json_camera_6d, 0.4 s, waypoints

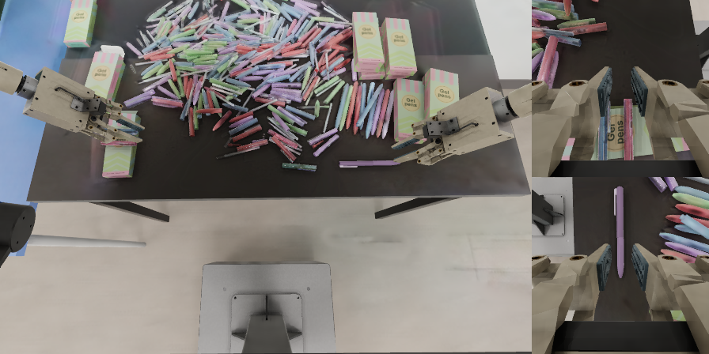R 297 -54 556, -37 26 89, 0 -96 28, 23. L -299 -101 577, 54 26 80, -3 96 -29, 21. Base. Head 0 74. Camera 592, 0 -28 -96
{"right": {"position": [0.297, -0.054, 0.556], "rotation": [-0.928, -0.101, -0.358, -0.003, -0.960, 0.278], "gripper": 0.023}, "left": {"position": [-0.299, -0.101, 0.577], "rotation": [0.843, -0.130, -0.521, -0.031, 0.957, -0.289], "gripper": 0.021}, "base": [0.000, 0.000, 0.000], "head": [0.001, 1.300]}

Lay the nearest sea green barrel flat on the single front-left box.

{"right": {"position": [0.297, -0.055, 0.556], "rotation": [-0.928, -0.101, -0.358, -0.003, -0.960, 0.278], "gripper": 0.024}, "left": {"position": [-0.115, -0.089, 0.583], "rotation": [0.847, -0.122, -0.518, -0.051, 0.951, -0.306], "gripper": 0.021}, "base": [0.000, 0.000, -0.001], "head": [0.000, 1.297]}
